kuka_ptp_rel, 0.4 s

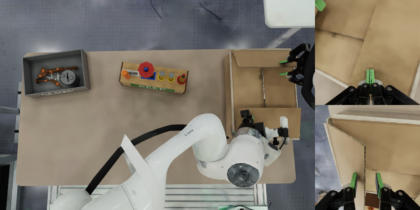R joints -16 15 8 -96 14 118 76, 671 -453 171, 16 21 -96, -99 -1 -17, 38. L joints -45 45 -20 -68 38 145 -4, 486 -339 135, 45 -42 -79, -88 -36 -31, 0. Camera 445 -2 904, 11 1 -99, 1 -100 -1

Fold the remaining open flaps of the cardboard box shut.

R: PTP_REL {A1 0.11, A2 0.22, A3 -0.26, A4 -2.84, A5 -0.31, A6 0.49, A7 -0.13}
R: GRIP(37.7)
L: PTP_REL {A1 -0.04, A2 1.25, A3 0.60, A4 -0.12, A5 0.60, A6 1.43, A7 -0.50}
L: GRIP(0.4)
